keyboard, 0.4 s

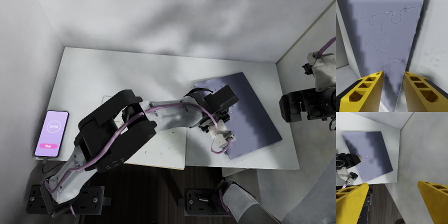R 376 400 213, 29 87 40, 94 -34 8, 94. L 240 673 272, 51 84 19, -75 54 -38, 35. Camera 695, 9 91 41, 100 -10 0

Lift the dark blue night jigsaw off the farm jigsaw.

L> a32 r41 s15 z42
